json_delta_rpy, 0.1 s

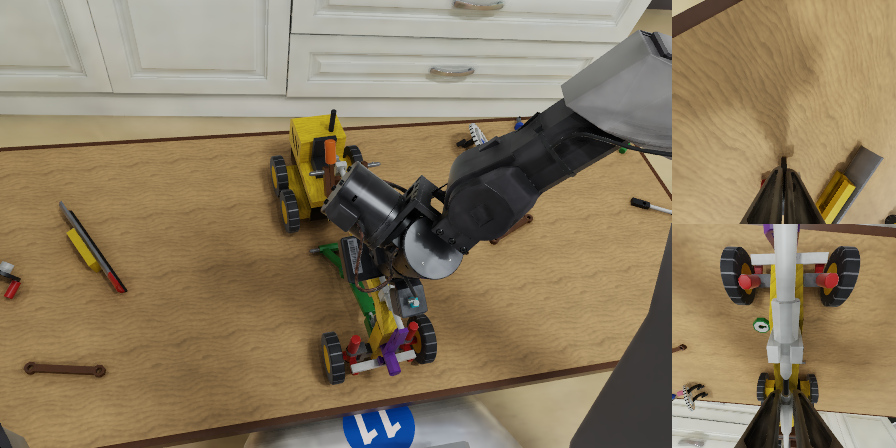R 286 5 438, 52 1 -86, -9 100 -4, 12. L 391 491 331, 11 -38 -92, 82 -49 30, 5. Camera -39 181 992, 54 -20 -81, -19 -97 12

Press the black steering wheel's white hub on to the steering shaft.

{"right": {"position": {"x": -0.2, "y": -0.1, "z": 1.3}, "grip": 0.23}, "left": {"position": {"x": 3.7, "y": -3.7, "z": 6.4}, "rotation": {"roll": -0.1, "pitch": -0.9, "yaw": -0.6}, "grip": 0.00}}
